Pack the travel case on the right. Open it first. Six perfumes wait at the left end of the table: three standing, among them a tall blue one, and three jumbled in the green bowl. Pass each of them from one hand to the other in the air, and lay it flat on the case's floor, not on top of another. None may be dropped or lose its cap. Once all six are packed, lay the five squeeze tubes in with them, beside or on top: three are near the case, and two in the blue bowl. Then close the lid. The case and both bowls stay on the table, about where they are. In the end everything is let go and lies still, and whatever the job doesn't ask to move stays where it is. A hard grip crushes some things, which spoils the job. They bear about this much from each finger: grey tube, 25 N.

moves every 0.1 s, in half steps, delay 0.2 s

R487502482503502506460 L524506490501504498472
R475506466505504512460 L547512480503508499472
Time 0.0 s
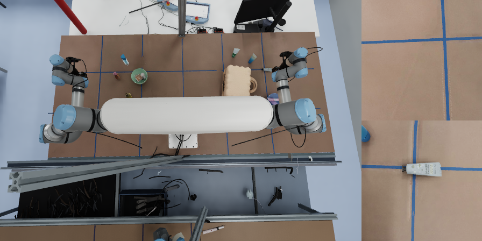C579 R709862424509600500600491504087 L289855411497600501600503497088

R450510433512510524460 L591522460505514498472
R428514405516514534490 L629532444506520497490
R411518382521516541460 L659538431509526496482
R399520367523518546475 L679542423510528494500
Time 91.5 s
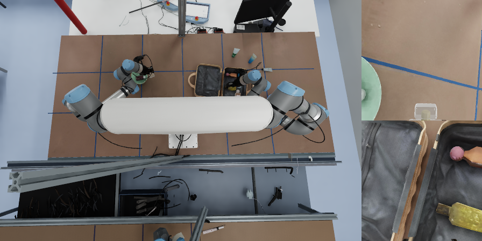C579 R601871401466594511593531519055 L442866430547585523585450513032

R348410551521448575500 L718406487553550435490
R349410549521448575500 L718406487553550435490
R349410549520448574500 L718406487553550435490
R350412547520450574500 L716406486553550435490
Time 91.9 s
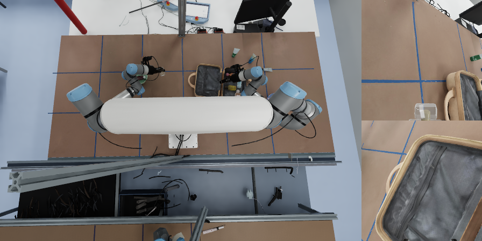C579 R584861406440580509576553538055 L465857429569567527571431487032

R350412547520450574500 L716404486553550435490
R352412548520450574500 L715404483553550435490
R356414546520450574500 L711406483553550435490
R361416544519452571500 L706408483550548436490
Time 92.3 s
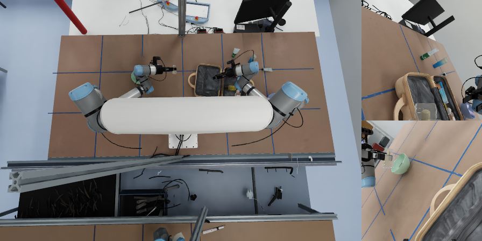C579 R566851413418557500547568556055 L490846428589540522546421458032

R383428537515460560500 L676420485543542446490
R403440530512466550500 L646432485536534453490
R432458518509476534500 L600452487526524468490
R456474511505484521500 L562468490516514479490
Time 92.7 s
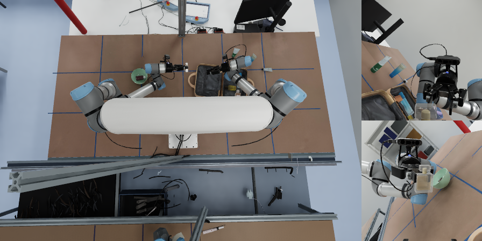C579 R550841418406531486514572568055 L514836427599512509515424436032

R475486505503492511500 L536480492508508489490
R486494501502496505500 L519488494505504496490
R491498500 L510494494
R494500499 L507496495
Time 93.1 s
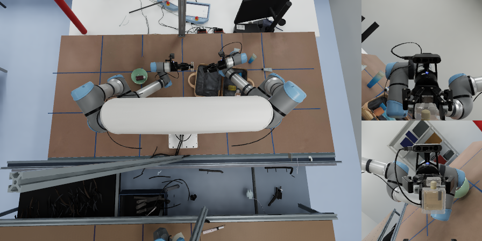C579 R543837420404521479500571571055 L524831426600501502502429430032

L505498496
L504498497
hold
hold
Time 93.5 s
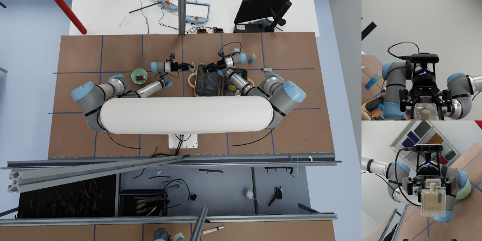C579 R542837420404520479499570571055 L524831425600501501502430429032

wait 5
R478494504
R451488510
R426488508501500498500
R404490506
R403498498
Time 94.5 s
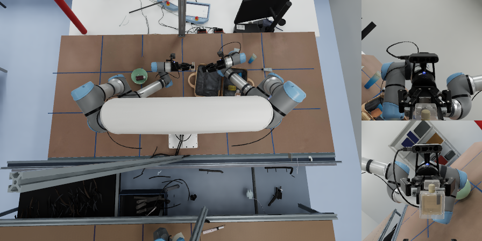C579 R539836421404520479500571571055 L525831425600501501502429429032

R404504492
R417508490
R427510488
R448508491
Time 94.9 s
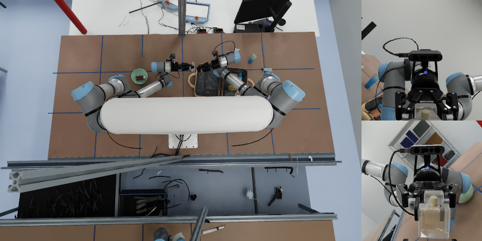C579 R528837421404521479500570571055 L525831425600501501502429429032

R465504493
R480502496
R489502499
R494500499
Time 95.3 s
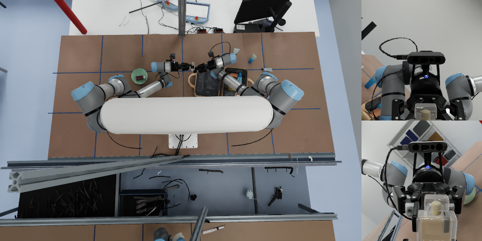C579 R523838420405521479500570571055 L524831425600501501502429429032

R496498500
hold
hold
hold
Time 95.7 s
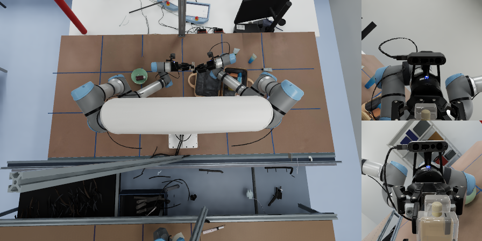C579 R522837419404521479500570571055 L524831425600501501502429429032

R500500500500500500460
R500500500500500500460
R500502500500500500460
hold
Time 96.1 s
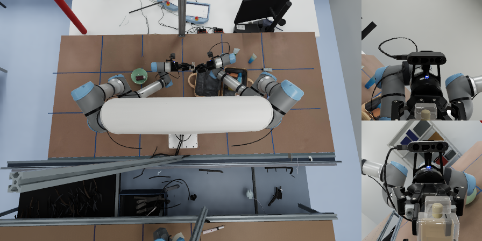C579 R522837419404521479500570571055 L524831425600501501502429429032

R500500500500500500460
R500500500500500500468
R500500500500500500468
R500500500500500500468
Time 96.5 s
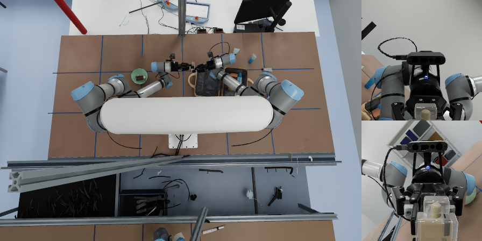C579 R522837420404521479500570571032 L524831425600501501502429429032

hold
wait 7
L500500500500500500518
L500500500500500500518
L500500500500500500518
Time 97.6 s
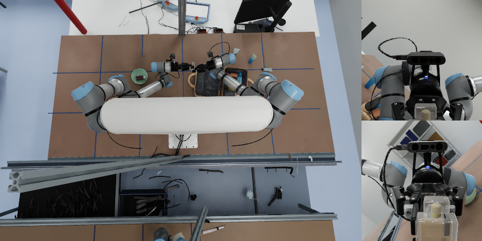C579 R522838420404521479500570571032 L524831425600501501502429429032

L500500500500500500518
L500500500500500500517
hold
hold
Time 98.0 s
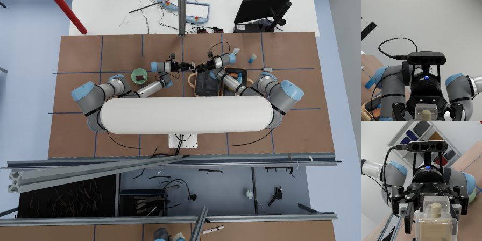C579 R522838420404521479500570571032 L524831425600501501502429429050

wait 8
R519500499 L475500500
R537500499 L451500499
R563508493495506488490 L403514503503506511500
R586518487490512476490 L366528506507510524500
R599530476482520461490 L334546509512516541500
